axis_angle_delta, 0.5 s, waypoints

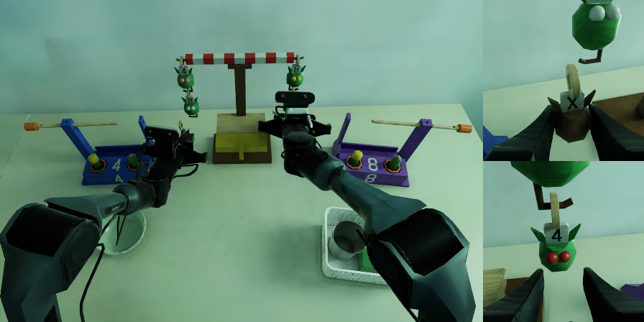R 548 -130 171, 85 -7 -51, -8 -100 0, 43. L 537 151 112, 93 -18 -33, -20 -98 -1, 37. Camera 16 -12 766, 56 1 -83, 0 -100 -2

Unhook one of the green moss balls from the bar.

right position: 2.5 0.5 -1.8; rotation: 0.20 0.54 0.82 1.9; gripper: 4.4
left position: -7.5 3.9 -0.5; rotation: 0.06 1.00 0.05 14.0; gripper: 2.7
